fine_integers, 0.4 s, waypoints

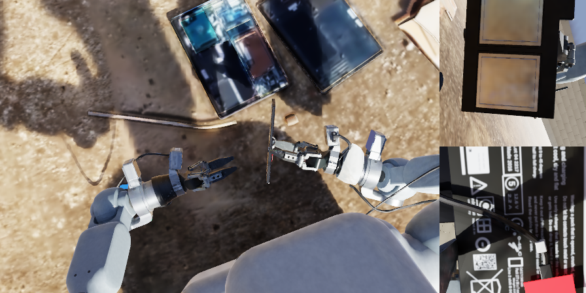R 275 -117 223, 57 82 1, 34 -22 -92, 85. L 270 -27 228, 0 -100 9, -34 9 94, 101. Camera 130 62 1452, 15 -6 -99, -35 -94 0
27537,-11745,22302,-16057,1529,-7918,8484,27010,-2735,22768,14601,-2561,2813,10140

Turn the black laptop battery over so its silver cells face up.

27770,-11161,23407,-15090,2283,-8113,6602,26600,-2999,22312,14396,-2529,2570,10140
